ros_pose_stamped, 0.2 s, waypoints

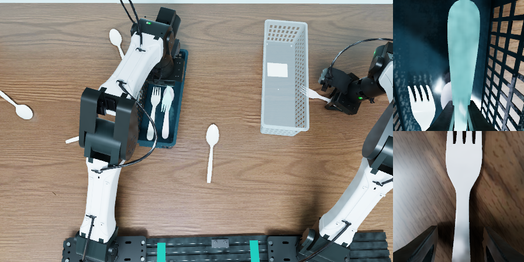R 414 -371 14, 15 30 -94, 88 -48 -1, 38. L 454 104 55, 3 -8 -100, -10 -99 8, 11. Camera 14 26 909, 33 0 -95, 0 -100 0
right_pose: {position: {x: 0.4143, y: -0.3709, z: 0.0144}, orientation: {x: -0.848, y: -0.502, z: -0.143, w: 0.091}}
right_gripper: {position: 0.0381}
left_pose: {position: {x: 0.4542, y: 0.1038, z: 0.0547}, orientation: {x: 0.998, y: -0.051, z: 0.015, w: 0.041}}
left_gripper: {position: 0.0112}

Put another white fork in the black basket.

right_pose: {position: {x: 0.4135, y: -0.3669, z: 0.0076}, orientation: {x: -0.847, y: -0.506, z: -0.140, w: 0.089}}
right_gripper: {position: 0.0389}
left_pose: {position: {x: 0.4490, y: 0.1075, z: 0.0355}, orientation: {x: 0.998, y: -0.050, z: -0.008, w: 0.034}}
left_gripper: {position: 0.0244}
